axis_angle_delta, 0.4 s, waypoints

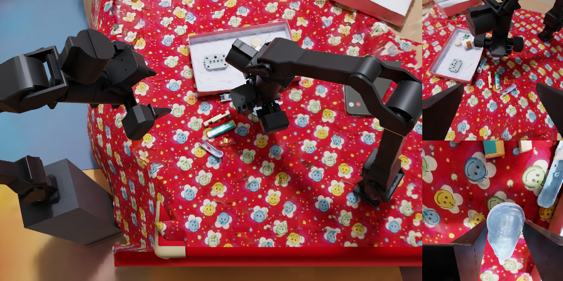R 208 -144 53, 4 1 -100, 96 27 4, 36. L 131 87 285, 27 -70 -66, -93 -38 2, 86. Camera -217 -28 934, 35 2 -94, 0 -100 -2

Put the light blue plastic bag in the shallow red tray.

right position: 9.9 3.0 9.3; rotation: 0.12 0.02 -0.99 23.9; gripper: 0.0
left position: 0.0 0.0 0.0; rotation: -0.93 0.19 0.30 0.1
